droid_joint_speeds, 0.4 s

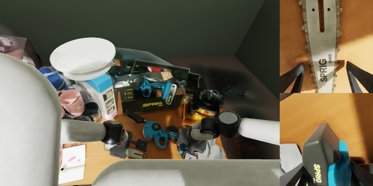R joints -25 66 -66 -124 -60 -10 -64, 317 -148 52, 0 0 -100, 38 92 0, 57. L joints -40 50 -88 -112 -17 47 -41, 319 139 16, -1 0 -100, -97 23 1, 65. Torso joints 640. Base. Camera 63 61 655, 70 0 -72, 0 -100 0

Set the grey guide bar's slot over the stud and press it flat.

[0.00, 0.00, 0.00, 0.00, 0.00, 0.00, 0.00, 0.48, 0.03, -0.02, 0.01, 0.04, -0.01, -0.02, 0.01, 0.38, 0.000, 0.000, 0.000, 0.002]
